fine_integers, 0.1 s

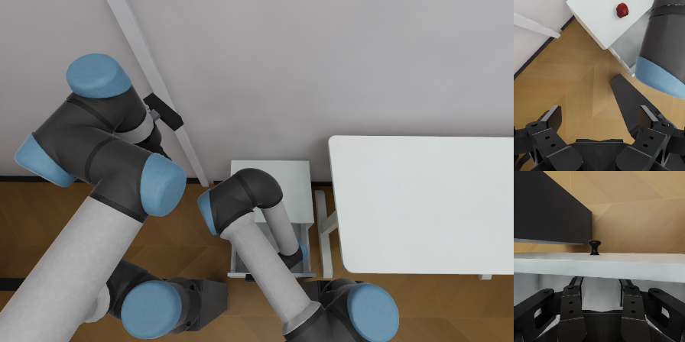R 126 -31 -332, -17 -26 -95, -1 96 -27, 34. L 321 250 401, -2 -1 -100, -67 -74 2, 85. Camera 44 17 983, 41 0 -91, 1 -100 1
12557,-3051,-33152,-242,-29435,3983,3368,32098,25022,40088,29154,-11292,-310,8494

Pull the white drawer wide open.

11910,-3077,-33070,-207,-29385,3932,3359,32096,25022,40084,29154,-11292,-311,8492
